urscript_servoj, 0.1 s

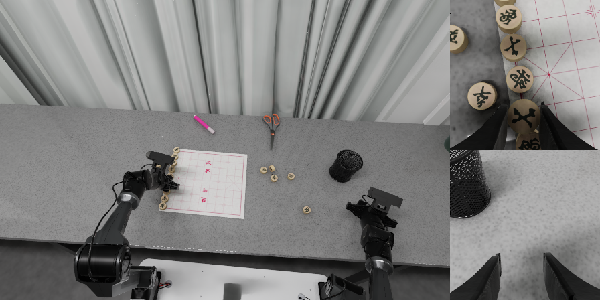R joints -22 55 -27 -1 18 -1, 256 -414 78, 71 -29 -65, -38 -93 1, 36. L joints 2 78 -49 -14 38 23, 322 285 39, 44 -10 -89, -24 -97 -1, 25. Camera -116 43 905, 56 3 -82, 6 -100 0
servoj([-0.3806, 0.9574, -0.4790, -0.0157, 0.3140, -0.0199]) # right
rq_move(163) # right
servoj([0.0317, 1.3632, -0.8512, -0.2364, 0.6673, 0.3979]) # left
rq_move(192) # left

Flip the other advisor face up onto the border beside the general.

rq_move(164) # right
servoj([0.0314, 1.3896, -0.8334, -0.2606, 0.6379, 0.4155]) # left
rq_move(210) # left
